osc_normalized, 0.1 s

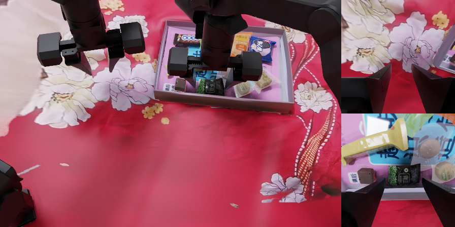R 326 -24 25, -2 -3 -100, 5 -100 3, 66. L 284 207 90, -3 2 -100, 35 -93 -3, 36. Camera -50 10 549, 48 7 -87, 15 -99 0

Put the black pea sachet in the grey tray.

[-0.019, -0.017, 0.113, 0.000, 0.000, 0.000, -0.55, 0.000, 0.000, 0.000, 0.000, 0.000, 0.000, 0.15]
